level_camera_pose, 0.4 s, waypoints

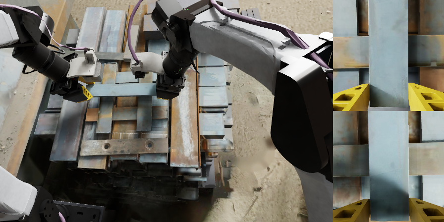R -41 510 304, -40 92 -3, -1 3 100, 39. L -241 510 303, 40 91 -2, 2 -3 -100, 39. Camera 554, -5 91 41, 100 5 0
R490628326460592497499503600039 L440627326540591498502497400039

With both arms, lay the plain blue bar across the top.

R490632326460592498499502600000 L439631326541591500502499400000
